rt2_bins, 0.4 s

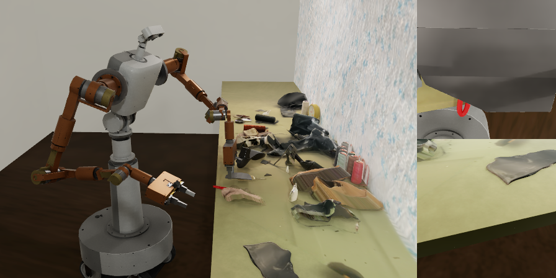R 433 -447 131, 95 3 -33, 3 -100 0, 84. L 502 -85 94, 9 -11 -99, 16 -98 12, 77. Camera 967 -1676 873, -32 88 -34, 94 34 0

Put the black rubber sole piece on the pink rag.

0 128 128 128 128 128 128 0 134 112 127 126 126 129 38
